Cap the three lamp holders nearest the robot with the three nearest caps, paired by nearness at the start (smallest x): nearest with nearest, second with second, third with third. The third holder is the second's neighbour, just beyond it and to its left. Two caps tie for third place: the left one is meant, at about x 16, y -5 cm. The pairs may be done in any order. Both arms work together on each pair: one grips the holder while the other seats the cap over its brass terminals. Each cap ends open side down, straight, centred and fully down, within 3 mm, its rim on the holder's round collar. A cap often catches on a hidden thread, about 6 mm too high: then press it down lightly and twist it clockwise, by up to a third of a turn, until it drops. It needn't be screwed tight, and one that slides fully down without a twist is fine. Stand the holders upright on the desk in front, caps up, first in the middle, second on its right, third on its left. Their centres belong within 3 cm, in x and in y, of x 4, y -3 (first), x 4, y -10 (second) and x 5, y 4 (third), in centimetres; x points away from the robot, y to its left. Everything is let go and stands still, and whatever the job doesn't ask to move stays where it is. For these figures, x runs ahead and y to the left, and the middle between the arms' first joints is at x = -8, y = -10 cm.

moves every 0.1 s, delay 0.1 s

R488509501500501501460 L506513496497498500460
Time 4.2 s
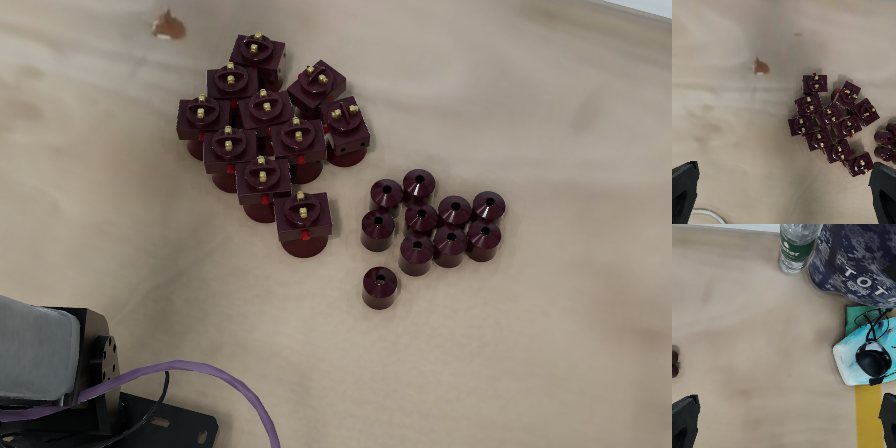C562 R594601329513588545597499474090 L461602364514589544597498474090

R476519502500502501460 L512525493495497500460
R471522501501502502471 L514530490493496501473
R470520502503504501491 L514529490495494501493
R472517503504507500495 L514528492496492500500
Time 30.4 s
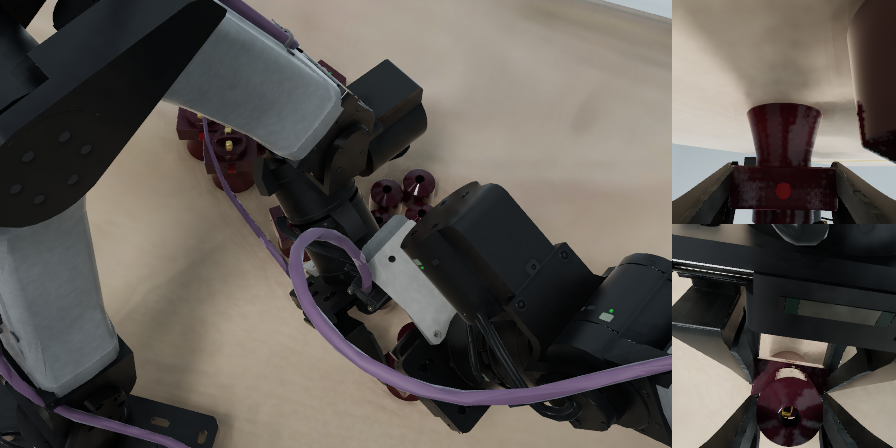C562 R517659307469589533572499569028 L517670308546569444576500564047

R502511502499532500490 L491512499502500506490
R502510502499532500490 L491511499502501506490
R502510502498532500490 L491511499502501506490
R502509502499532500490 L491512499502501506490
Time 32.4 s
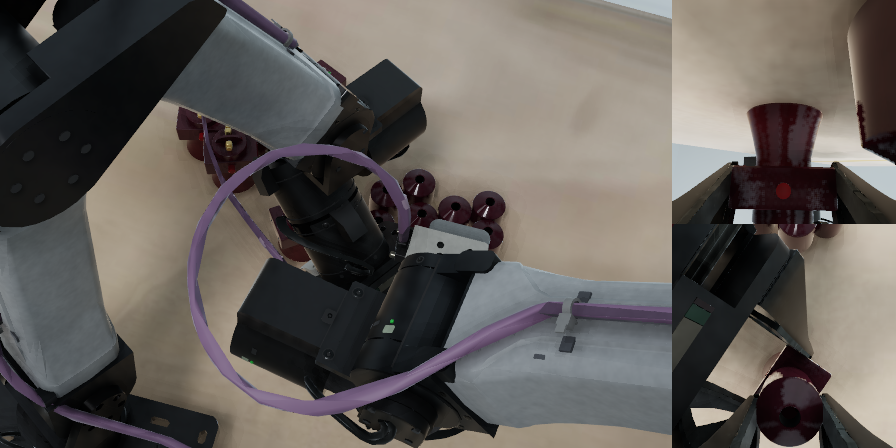C562 R517661308512590543596501472028 L517670308547569444576501565047

R501503500500500499517 L491512499502501506490
R500500501500500500517 L491512499502501506490
R500493500501500503515 L496506499501501503490
R497486500503499508500 L500500500500500500490
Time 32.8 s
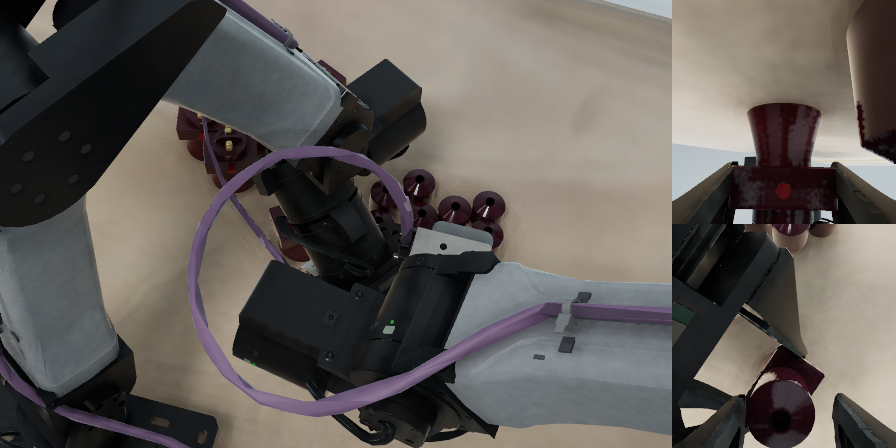C562 R518661307513590542596499471043 L517670308547569444577500564047

R498473498507499515500 L500499500500500500528
R499462498510498520500 L500498500502500500528
R504468499507491514500 L497491501504499497525
R508480501504483505500 L494483503507497494500
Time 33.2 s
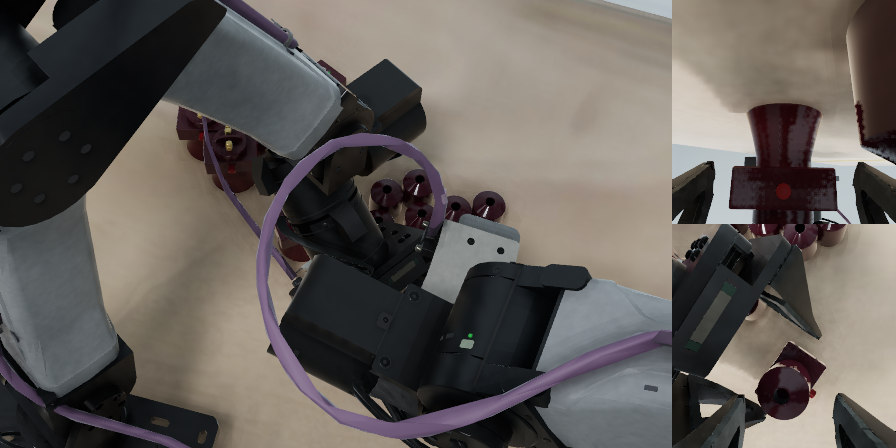C562 R518652307496587549594519473044 L517670308547569445577500564073

R513493503501476497500 L486475504511493490500
R515497506500473494500 L480471505513491488500
R509496510501471494500 L480467508514497496500
R502495513502470495500 L484465512514504505500
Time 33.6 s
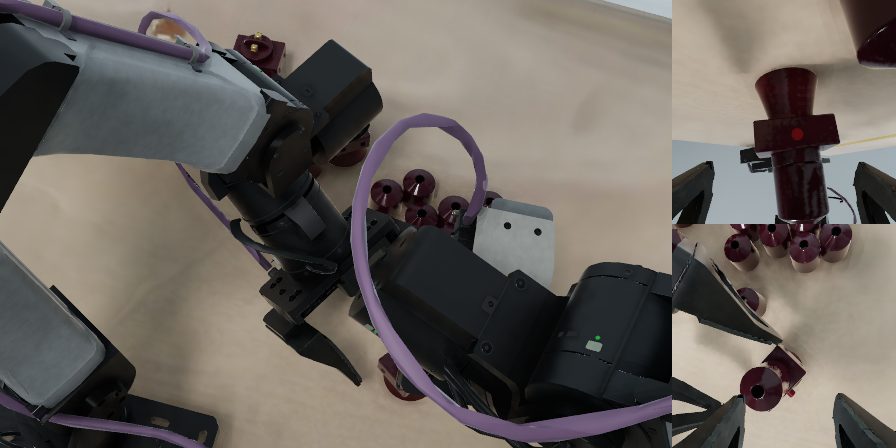C562 R524650308489588546598517492044 L511660309559569458570482569073

R497496511502474496500 L489472510510507510500
R493498511503475497500 L483476516510509512471
R488498512503475498500 L474480518510510514471
R488498513503477499500 L472481520510510514484
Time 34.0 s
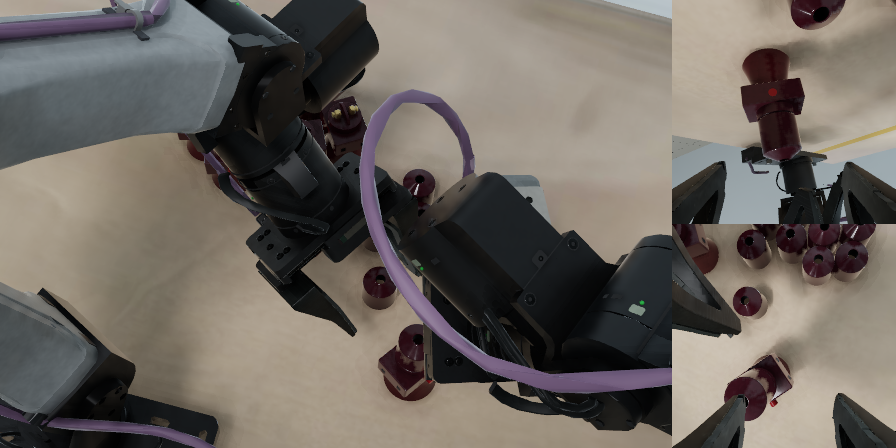C562 R524651311484589543599513510044 L510652315552577463575480563053

R486499514503477499500 L470488524511511514500
R484498515504476499500 L468495526512512515500
R483497515505478500500 L469499527511512514500
R482495516505478500500 L470499531513513513500
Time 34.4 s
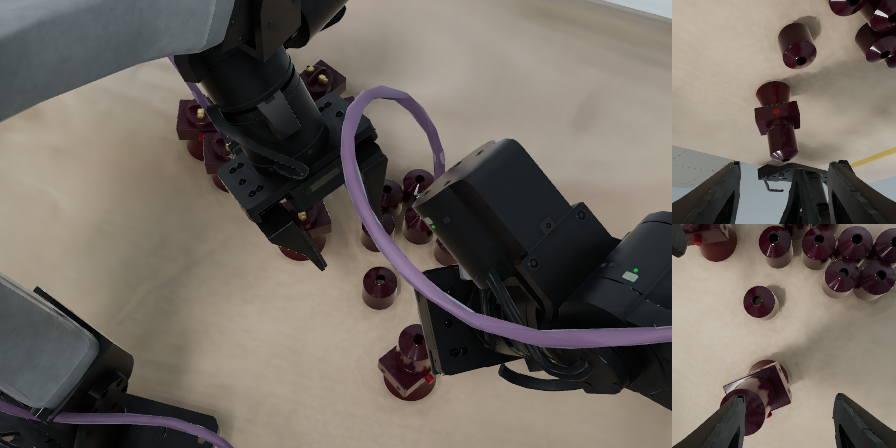C562 R523653313479590538595510529044 L503648324540586469582482555045

R481493518506477501500 L470500534515514512500
R481492518506479501500 L472500533514513511500
R479490521507477502500 L472501535516514511500
R478490521507476502500 L471501537517514511500
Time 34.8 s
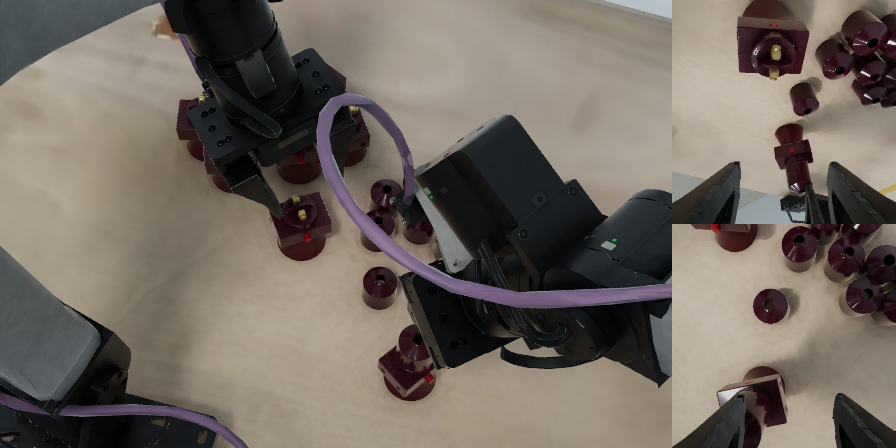C562 R520656316474591533587507548044 L494648335527594478589485543045

R480490520507479502500 L476501532515512510500
R480492520507477502500 L477504533518513510500
R479494520508474502500 L479507534521515510500
R479497521508471502500 L483511532524516509500
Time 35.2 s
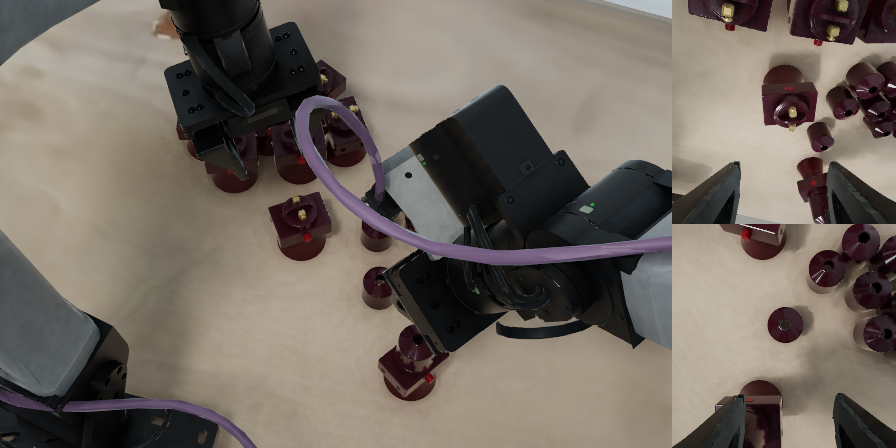C562 R517657320470591528576506564044 L488649344518598489594487530045

R479498520508469502500 L486514526526516509500
R481499518509469503500 L491509518521512506500
R481499517509468503500 L496501517516508504500
R483499514509468504500 L501496516511504502500
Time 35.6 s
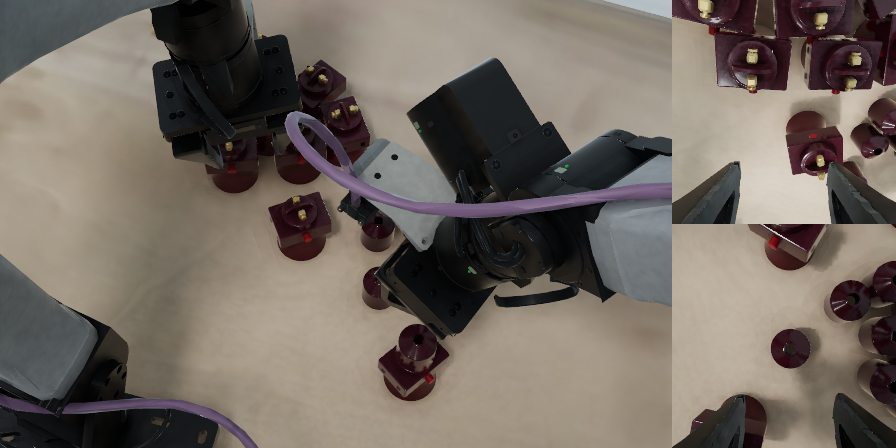C562 R515661323465591522560504580044 L484654347511599501598489518045

R484500513509468504500 L501496511508503501500
R485500511509468504500 L501497507506502501500
R486500509509468504500 L501497506505502501500
R487496508508476504500 L500497505505502501500
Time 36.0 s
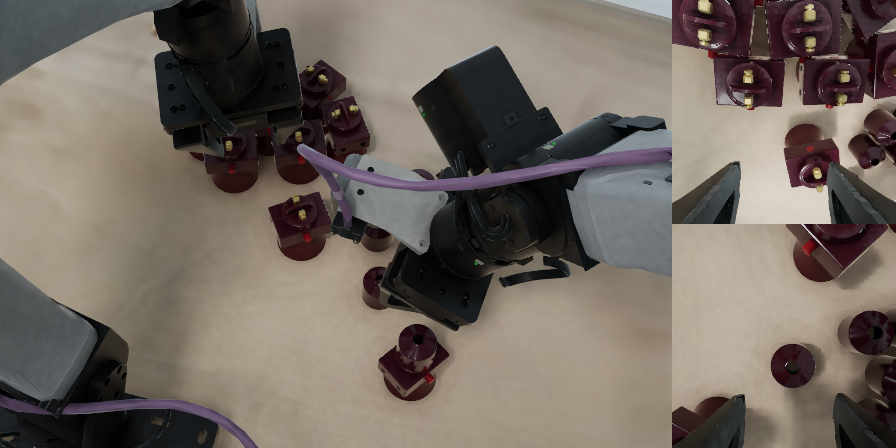C562 R513665324459590513532501595044 L484654349510599506598489516045

R489496508507476504500 L500497505504502501500
R490497507507475504500 L500497504504501501500
R491497507505480504500 L500497504504501501500
R492499503505478504500 L500497504504501501500
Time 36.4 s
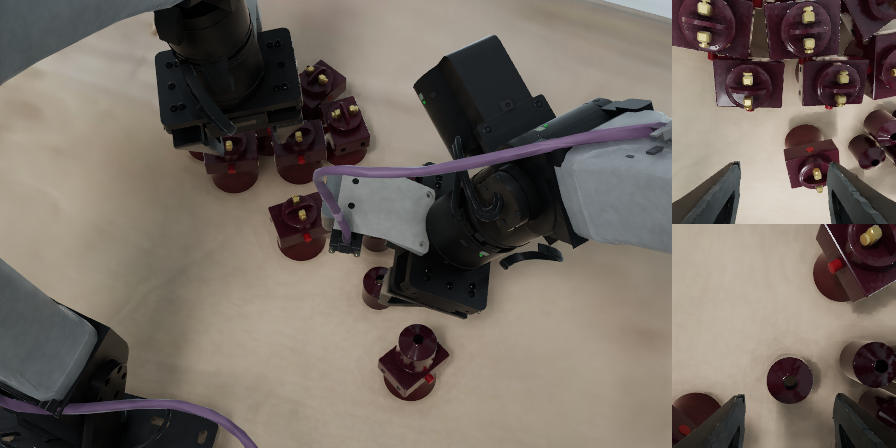C562 R512666326456589510515497599044 L484654349510599506598489516045

R493499501505476504500 L500497504504501501500
R493499502504480504500 L500497504504501501500
R494500502502486503500 L500497504504501501500
R493497501501492503500 L501497504504501501500
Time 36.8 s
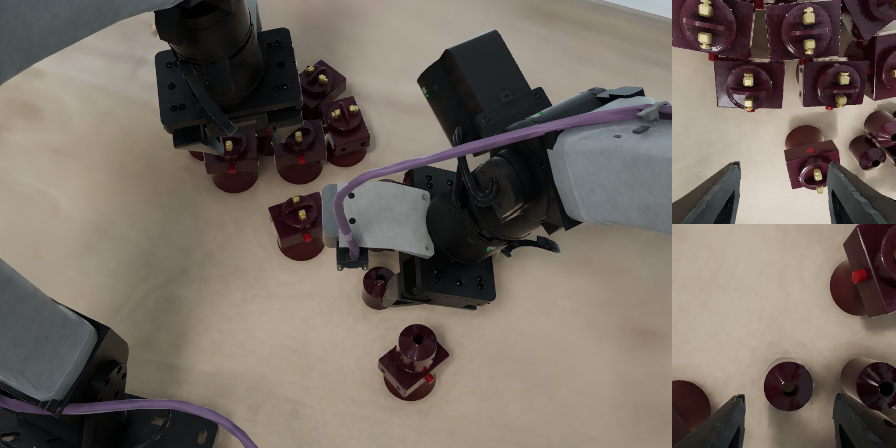C562 R512667326454589504495493600044 L484654350510599507598489515045

R494496502501495503500 L501497503503501500500
R494495502500496503500 L500499502
R494495502500497503500
R494495502500498503500
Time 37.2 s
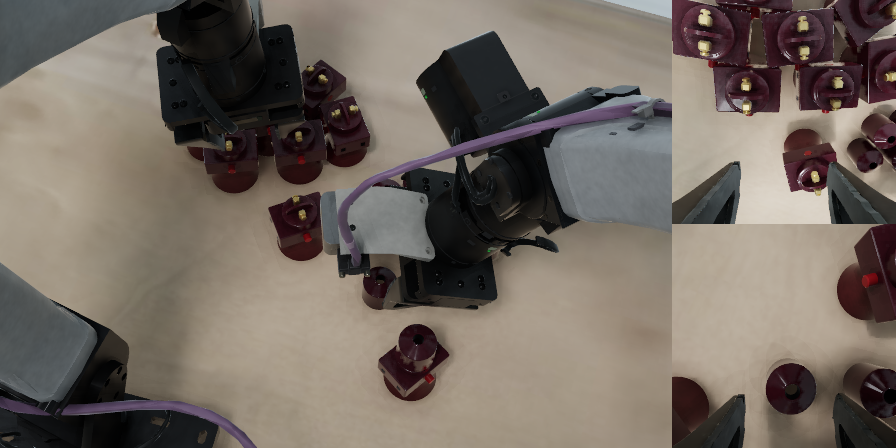C562 R512668325454589503493493599044 L484653350510599509598489514045

R494495502500498503500
R494495502500498503500
R494495502500498503500
R494495502500498503500
R494495502500498503500
R495495503500498503500
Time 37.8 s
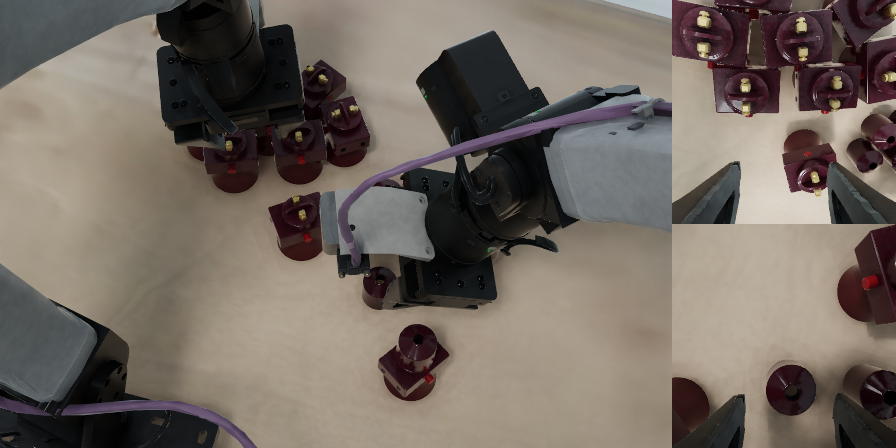C562 R512667326453588503492492599044 L484653350510599509598489514045

R496497502
hold
hold
hold
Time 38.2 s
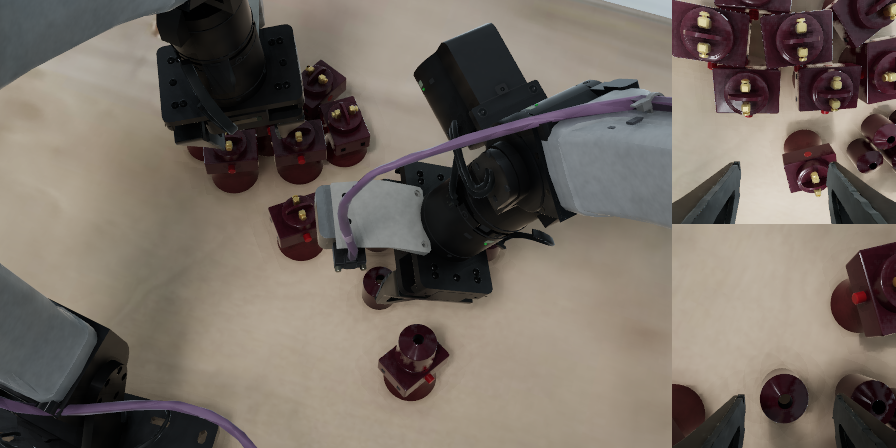C562 R510666326452587503491492599044 L484653350510599509598489514045

hold
R503506500498501499500
R505511500496502498500
R505516500494502497500
R503518500494501497500
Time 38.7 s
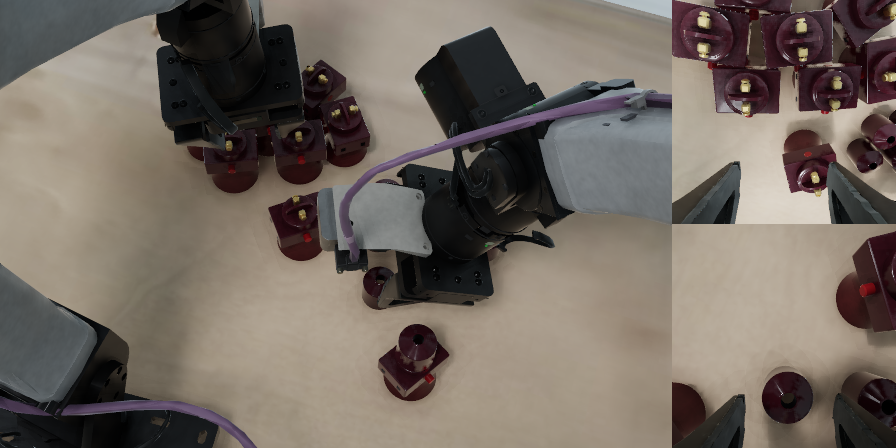C562 R511669326453588501492495600044 L484653350510599509598489514045

R501515501495500497500
R500512501496500498500
R500506501
R501503500
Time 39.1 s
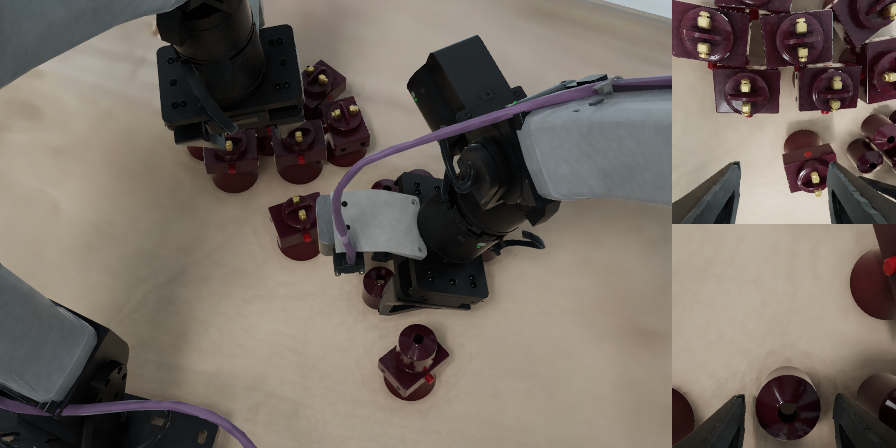C562 R511674326455589496492501600044 L484653350510599509598489514045

hold
hold
R500500499500500500460
R500500499500500500460
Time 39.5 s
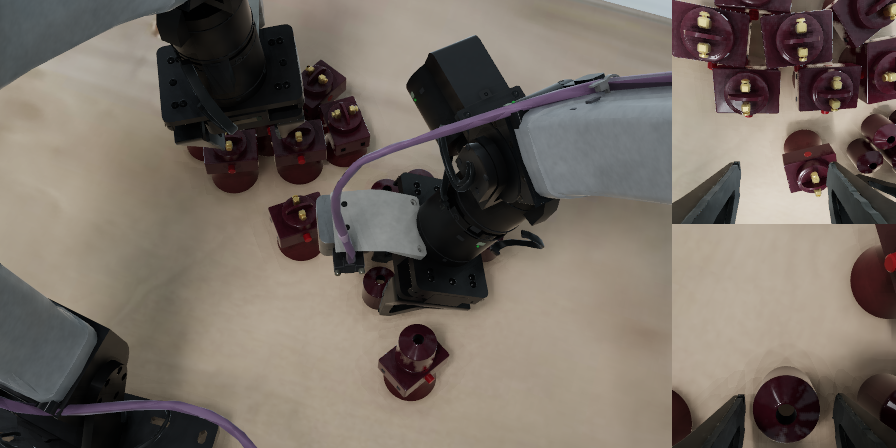C562 R512674326455589496492501600036 L484653350510599509598489514045

R501500499500500500473
R500500499500500500473
R500500499500500500473
R501485499505500502490 L510502489
R501470499509500505490 L521504479
R501469499510500505490 L520504480
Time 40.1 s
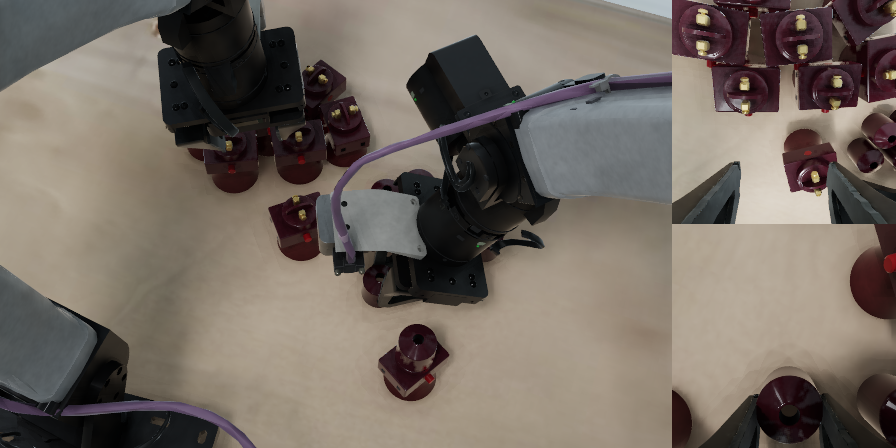C562 R511672327454589498492498600029 L486654347510599509599490511045

R504463498506500503490 L518505484500497500500
R508463496501499500490 L515507487500495500500
R510466494497498499490 L514508488500495500500
R520467493498498499490 L512510490500496499500
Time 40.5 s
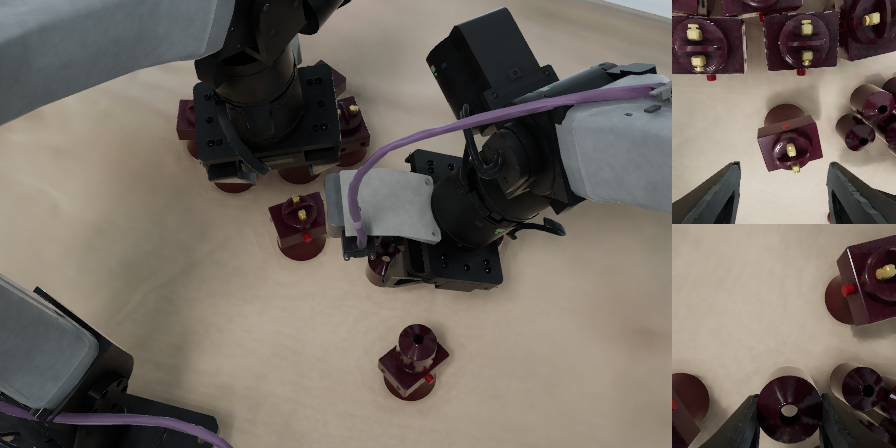C562 R513661327452588502492494599029 L492656341509599508599490510045

R530472488498497499490 L508511496501495499500
R534476488498497499490 L506512495500497500500
R537481486498496499490 L504507498
R538485484497495499490 L503504501
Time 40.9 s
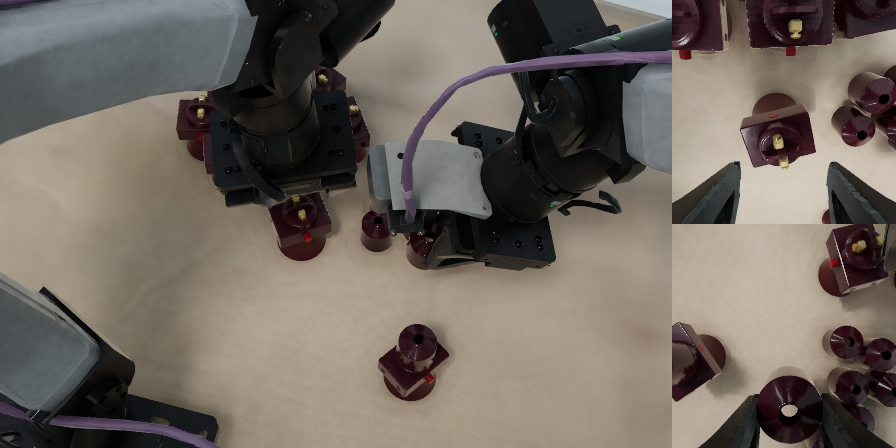C562 R523654327452588501492495600029 L494658340510599509599489512045

R537489482497495499490 L502503502
R533489483497494499490 L501503501
R527489484498493499490 L500503500
R523490486499494499490 L500503500
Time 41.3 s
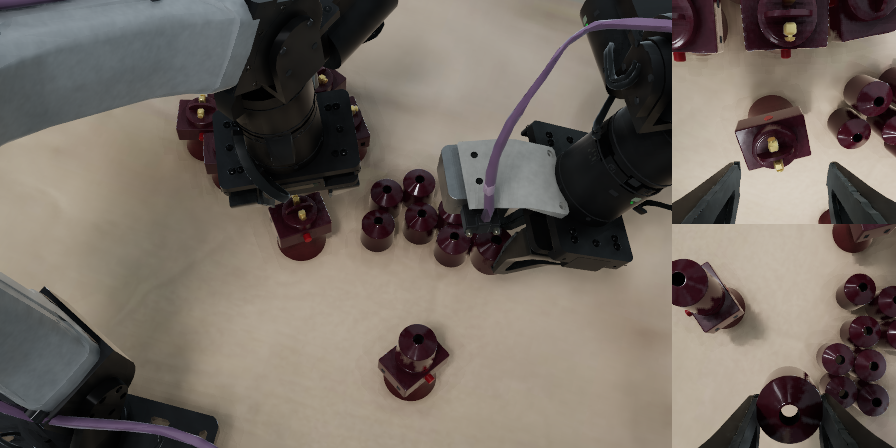C562 R533653324454589497491498600029 L494658340510599510599489513045

R519491487499494499490 L500503499
R512492489500495500490 L500503499
R510492490500496499490 L500503499
R509493491499497499490 L500503500
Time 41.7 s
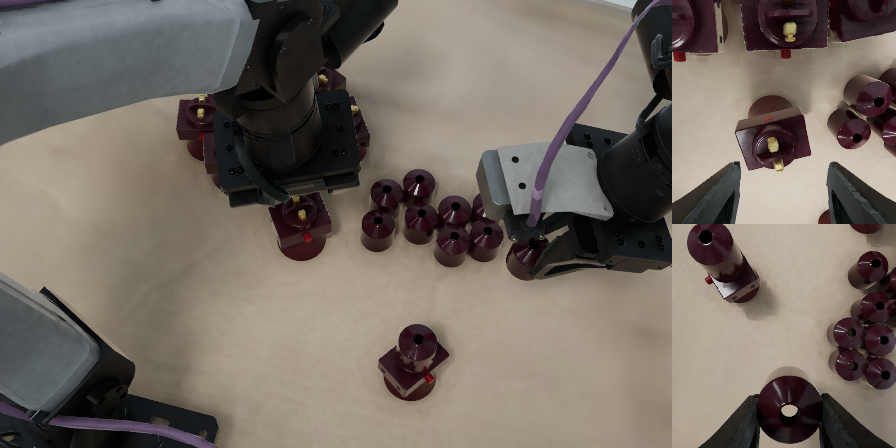C562 R540651323454589494487499599029 L494658340510599510599489513045

R510493492 L500503499
R510493492499498499490 L500503500
R510494492499497499490 L500503499
R510494491498497498490 L500503500
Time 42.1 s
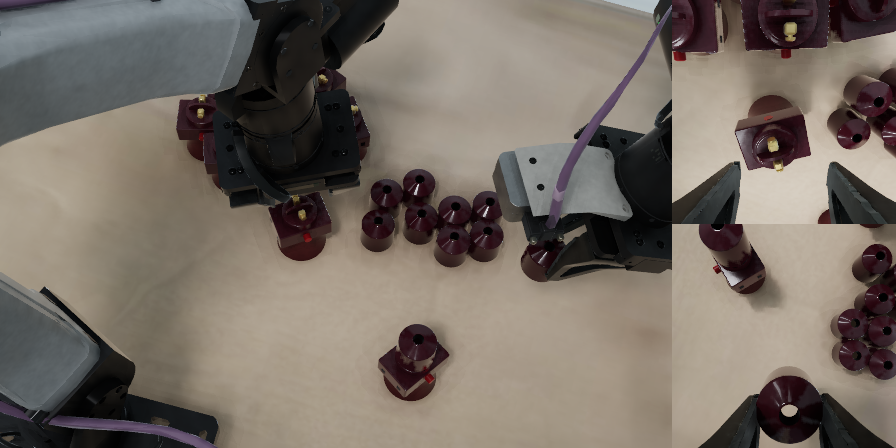C562 R542650322454589494486500599029 L494658340510599510598489513045

R508495492498498498490 L500503500
R505497492498498498490 L500503500
R503498492498499498490 L500503500
R503498492 L500503500
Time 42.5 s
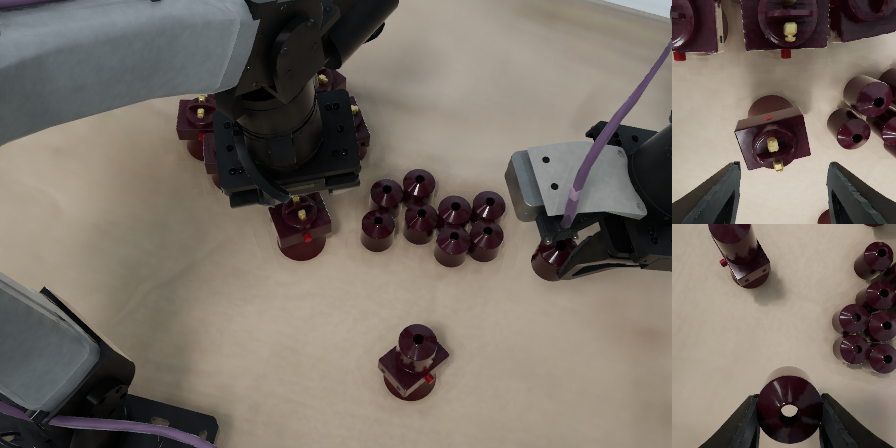C562 R543650322454588493484499599029 L494658340510599510598489513045

R503499493 L500502500
R503499493
R503498493
R503499493
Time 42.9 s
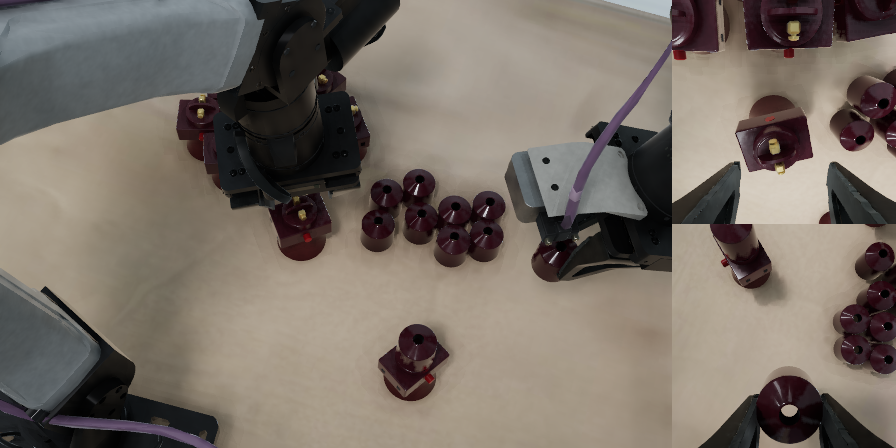C562 R543650322454588493484499599029 L494659340509599509599490514045

R503499493
R503499493
R503499493
R503499493
R503499494
R503499495
R502499497
R501499498
